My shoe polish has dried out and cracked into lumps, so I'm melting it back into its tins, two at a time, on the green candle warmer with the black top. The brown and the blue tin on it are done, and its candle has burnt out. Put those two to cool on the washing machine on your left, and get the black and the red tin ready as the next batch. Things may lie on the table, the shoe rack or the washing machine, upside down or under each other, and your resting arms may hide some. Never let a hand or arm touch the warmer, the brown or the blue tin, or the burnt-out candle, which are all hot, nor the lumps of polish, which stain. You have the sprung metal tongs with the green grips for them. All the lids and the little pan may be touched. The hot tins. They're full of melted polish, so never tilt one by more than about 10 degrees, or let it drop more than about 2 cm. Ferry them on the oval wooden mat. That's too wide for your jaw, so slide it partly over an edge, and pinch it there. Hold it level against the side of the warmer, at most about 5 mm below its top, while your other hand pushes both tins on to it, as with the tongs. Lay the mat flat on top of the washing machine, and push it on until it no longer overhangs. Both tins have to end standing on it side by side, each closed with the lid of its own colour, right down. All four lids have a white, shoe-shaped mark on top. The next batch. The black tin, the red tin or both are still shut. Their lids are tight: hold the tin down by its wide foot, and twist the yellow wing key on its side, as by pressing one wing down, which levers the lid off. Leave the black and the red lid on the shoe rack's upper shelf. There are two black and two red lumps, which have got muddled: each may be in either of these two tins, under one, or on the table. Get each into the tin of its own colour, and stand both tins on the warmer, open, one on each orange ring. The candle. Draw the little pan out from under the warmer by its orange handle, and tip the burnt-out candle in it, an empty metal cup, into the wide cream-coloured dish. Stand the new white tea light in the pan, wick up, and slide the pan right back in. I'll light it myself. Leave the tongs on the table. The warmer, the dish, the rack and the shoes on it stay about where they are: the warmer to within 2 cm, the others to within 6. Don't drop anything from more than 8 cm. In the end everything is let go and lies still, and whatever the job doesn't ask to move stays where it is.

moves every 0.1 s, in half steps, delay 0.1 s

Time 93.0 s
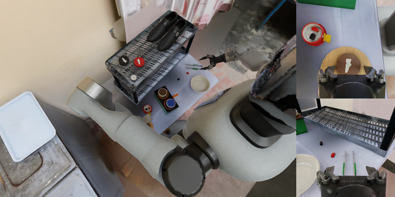C569 R603755426419559504505500600086e663659350 L499763299517598512561500421078e454603297

L499506504
L499504504500498500478
L499502504500498500478e494502492
L499500504500500500484
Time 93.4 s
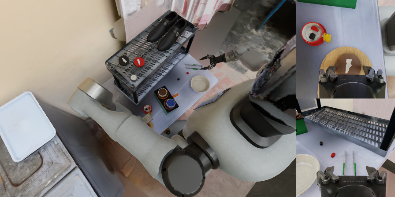C569 R603755426419559504505500600086e663659350 L499764299517598512561499421067e454604297

L497500503501500498491
L497500503503500500491
L496500502502500501491
hold
